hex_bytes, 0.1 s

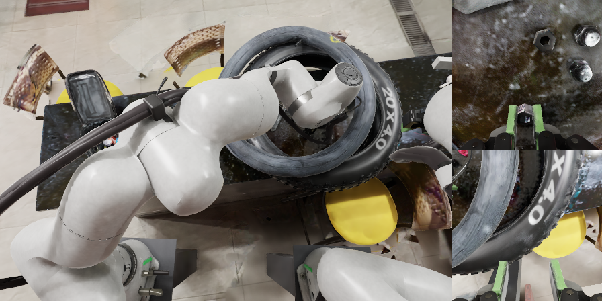R 457 612 272, 1 99 17, 100 0 -5, 44. L 273 871 367, -1 100 -1, 65 1 76, 19. Camera 907, -1 94 33, 100 1 0

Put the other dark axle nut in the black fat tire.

8008008008008008008347FA7FD806800800800FFF
